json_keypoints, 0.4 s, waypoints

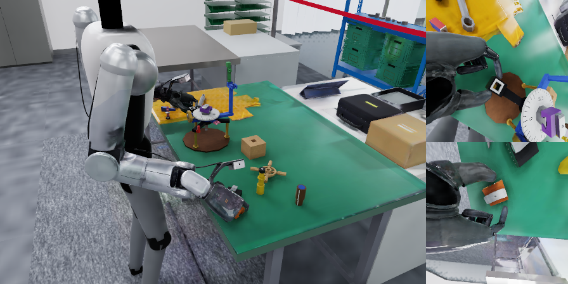R 286 -443 24, 45 20 -87, 40 -92 0, 56, tips 82 124 75, 42 146 148, 26 99 68, 2 107 72, -20 113 68. L 379 160 102, 11 -93 -35, -99 -11 0, 30, tips 51 -124 90, 6 -132 147, -8 -97 68, -29 -99 69, -49 -97 67. Camera -161 -1176 768, 38 77 -51, 90 -44 0
{"right": {"points": [231.0, -467.4, 128.6, 270.3, -408.5, 24.6, 300.8, -477.8, 24.4], "thumb": [81.7, 124.4, 75.4], "index": [41.7, 146.4, 147.7], "middle": [25.9, 99.5, 68.4], "ring": [1.6, 106.8, 71.5], "little": [-20.5, 113.1, 67.7]}, "left": {"points": [366.5, 271.7, 143.6, 354.3, 157.1, 102.0, 404.2, 162.7, 102.0], "thumb": [50.8, -124.3, 90.2], "index": [5.8, -131.7, 147.5], "middle": [-8.4, -96.6, 67.7], "ring": [-29.4, -99.3, 69.3], "little": [-49.2, -97.3, 67.4]}}

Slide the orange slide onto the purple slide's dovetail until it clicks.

{"right": {"points": [238.9, -461.6, 114.6, 278.9, -403.7, 10.7, 308.5, -470.6, 10.6], "thumb": [81.9, 124.3, 75.5], "index": [41.7, 145.8, 147.5], "middle": [25.9, 99.4, 68.5], "ring": [1.6, 106.9, 71.4]}, "left": {"points": [366.8, 271.9, 143.5, 369.3, 158.9, 102.0, 389.1, 161.1, 102.0], "thumb": [50.7, -124.3, 90.1], "index": [5.9, -131.2, 147.3], "little": [-49.2, -97.4, 67.3]}}
